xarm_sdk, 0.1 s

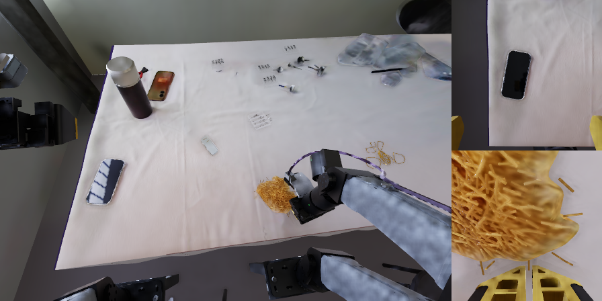R 155 -267 12, 1 0 -100, 24 -97 0, 0. L 278 281 312, 44 0 -90, 1 -100 0, 93. Camera 57 3 584, 50 -11 -86, -12 -99 6
right.set_servo_cartesian([155.2, -267.1, 12.1, 180.0, -0.3, 13.9])
right.set_gripper_position(5)
left.set_servo_cartesian([277.6, 280.8, 311.6, 179.9, -26.4, 0.6])
left.set_gripper_position(850)

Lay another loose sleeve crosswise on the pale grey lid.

right.set_servo_cartesian([154.7, -267.2, 18.1, 180.5, 0.0, 13.9])
right.set_gripper_position(0)
left.set_servo_cartesian([277.5, 280.8, 311.8, 179.9, -26.4, 0.6])
